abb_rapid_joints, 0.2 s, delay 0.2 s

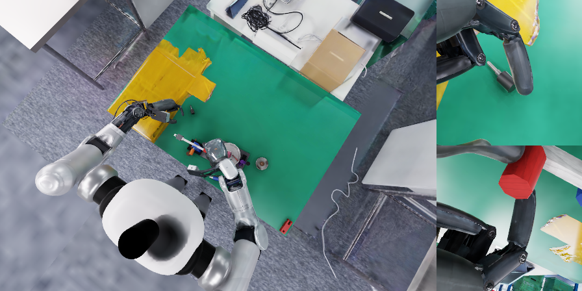R joints -39 -11 60 -84 54 22 -9, 343 35 154, 9 31 -95, 57 76 31, 18, tips 69 131 57, 54 126 141, 33 96 74, 11 104 76, -12 113 68. L joints -14 21 -6 -70 -28 -30 -26, 397 249 116, -1 -80 -60, -93 23 -30, 39, tips 50 -124 95, 3 -139 150, -10 -96 73, -31 -98 75, -50 -97 68. Camera 291 -68 1117, 11 7 -99, 59 -80 1
T_ROB_R: MoveAbsJ [-38.7,-10.6,60.2,-83.5,54.5,22.5,-9.3], vmax, fine, tool0;
T_ROB_R: g_MoveTo 18.1;
T_ROB_R: Set_thumb [69.4,131.3,56.9];
T_ROB_R: Set_index [53.9,126.0,141.1];
T_ROB_R: Set_middle [32.8,95.6,73.8];
T_ROB_R: Set_ring [10.8,104.2,76.1];
T_ROB_R: Set_little [-11.5,113.4,67.5];
T_ROB_L: MoveAbsJ [-14.4,20.7,-6.2,-70.4,-28.1,-29.8,-25.6], vmax, fine, tool0;
T_ROB_L: g_MoveTo 39.4;
T_ROB_L: Set_thumb [50.4,-123.9,95.4];
T_ROB_L: Set_index [3.1,-139.1,150.1];
T_ROB_L: Set_middle [-10.2,-96.0,73.3];
T_ROB_L: Set_ring [-30.9,-97.5,74.8];
T_ROB_L: Set_little [-50.0,-97.1,68.3];

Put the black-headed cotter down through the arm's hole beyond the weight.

T_ROB_R: g_MoveTo 9.0;
T_ROB_R: Set_thumb [70.2,131.1,57.6];
T_ROB_R: Set_index [53.9,125.8,141.0];
T_ROB_L: MoveAbsJ [-18.1,21.6,-10.8,-69.4,-35.6,-26.6,-23.9], vmax, fine, tool0;
T_ROB_L: g_MoveTo 44.1;
T_ROB_L: Set_thumb [50.1,-124.1,94.9];
T_ROB_L: Set_index [3.1,-138.5,149.9];
T_ROB_L: Set_middle [-10.2,-96.0,73.4];
